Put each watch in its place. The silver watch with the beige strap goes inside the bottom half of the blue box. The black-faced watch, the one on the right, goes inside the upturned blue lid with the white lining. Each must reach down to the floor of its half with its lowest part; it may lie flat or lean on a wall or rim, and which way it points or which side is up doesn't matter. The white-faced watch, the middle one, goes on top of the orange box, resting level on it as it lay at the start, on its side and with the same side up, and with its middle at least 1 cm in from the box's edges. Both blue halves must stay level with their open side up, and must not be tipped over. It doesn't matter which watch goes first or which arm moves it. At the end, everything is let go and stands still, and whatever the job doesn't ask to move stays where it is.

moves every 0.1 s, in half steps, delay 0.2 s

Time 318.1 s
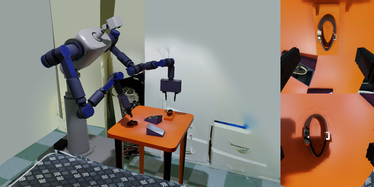C520 R484690672538592487525477406083e416658613 L558677710501600498595498468058e499630771

R510520505510502526489
R510522505510500526500
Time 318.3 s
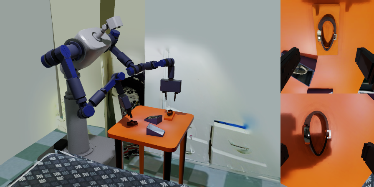C520 R485692672532594488527479406070e417658614 L558677710501600498595498468058e499630771

R510522505509500524500
R510522505510500526500
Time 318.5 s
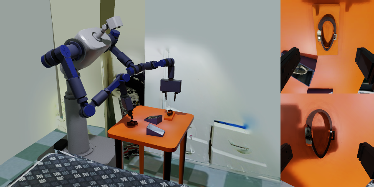C520 R486694672523597492529485405065e419658616 L558677710501600498595498468058e499630771

R508522505510500526500
R506522504509502524500
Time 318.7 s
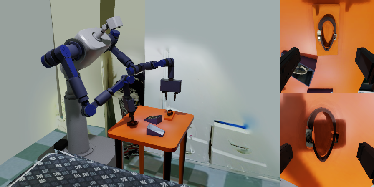C520 R487697673513599495530491405064e422657618 L558677710501600498595498468058e499630771

R503522503505500513500
R503522501
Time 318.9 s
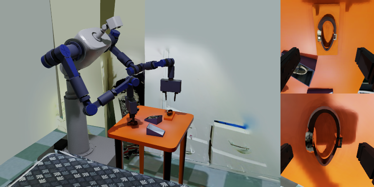C520 R487700673504600498530497405064e424656620 L558677710501600498595498468058e499630771

R503524501
R500526500
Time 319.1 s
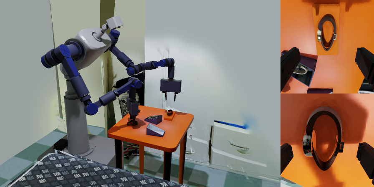C520 R488702673500600499531499405064e425656621 L558677710501600498595498468058e499630771

R500522500
R500520500
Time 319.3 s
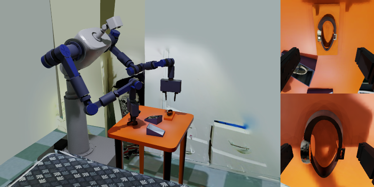C520 R489704673501600500531499405064e424656621 L558677710501600498595498468058e499630771

R500510500500500500465
R500504500500500500465
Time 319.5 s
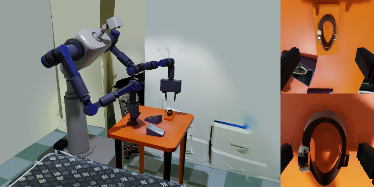C520 R489706674501600500531500405064e424656621 L558677710501600498595498468058e499630771

R500500500500500500477
R500500500500500500492
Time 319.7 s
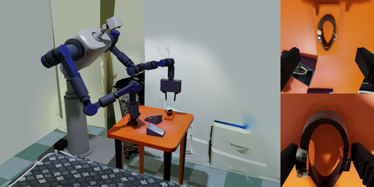C520 R489707674501600500531500405044e423657621 L558677710501600498595498468058e499630771

R500500500500500500492
R500500500500500500492
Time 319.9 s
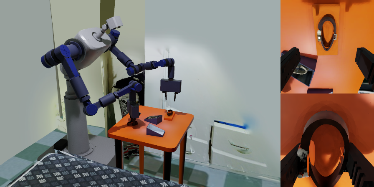C520 R489707674501600500531500405037e423657621 L558677710501600498595498468058e499630771

R500456500
R500412500
R503396501
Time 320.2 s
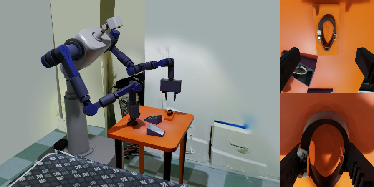C520 R488705674500600499531500405037e424656621 L558677710501600498595498468058e499630771

R502398499
R503440501
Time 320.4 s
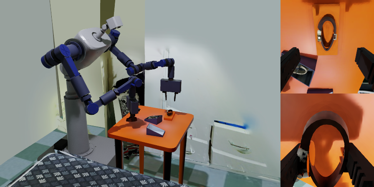C520 R488696673500600499531499405037e427654621 L558677710501600498595498468058e499630771

R503484501
Re504496492
